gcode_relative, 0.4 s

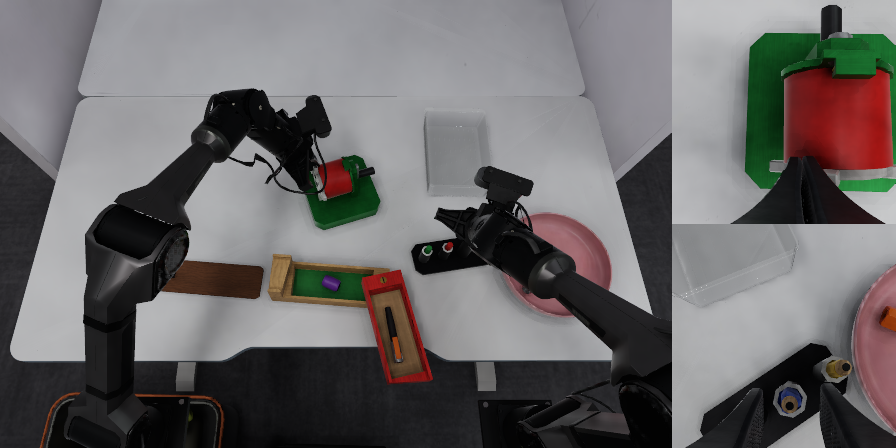R 322 -252 135, 45 -19 -87, -39 -92 0, 30. L 461 45 115, 13 -41 -90, -95 -31 0, 0. Camera -4 -4 876, 41 0 -91, 0 -100 0

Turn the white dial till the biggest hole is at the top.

T1 G91 G1 X0.0 Y0.0 Z0.0 A0.0 B0.0 C0.0 S30.7
T2 G91 G1 X-17.3 Y-5.6 Z2.0 A0.0 B0.0 C0.0 S0.4
